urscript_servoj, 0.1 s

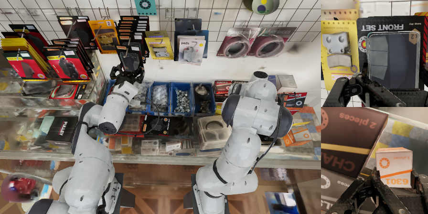R joints 0 18 -28 -128 -3 142 -42, 467 -583 106, -10 -14 -99, -27 96 -10, 48. L joints 14 -46 -37 -164 -5 208 -23, 468 118 552, 99 -15 -6, 15 99 0, 81. Camera -126 -31 1190, 49 1 -87, 2 -100 -1
servoj([0.0018, 0.3086, -0.4848, -2.2269, -0.0466, 2.4798, -0.7387]) # right
rq_move(117) # right
servoj([0.2412, -0.8086, -0.6383, -2.8538, -0.0906, 3.6386, -0.4082]) # left
rq_move(20) # left

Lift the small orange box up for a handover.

servoj([0.0316, 0.1542, -0.5103, -2.2265, -0.1241, 2.3370, -0.7144]) # right
rq_move(233) # right
servoj([0.1429, -0.9518, -0.5905, -2.9223, -0.1016, 3.5423, -0.4234]) # left
rq_move(136) # left
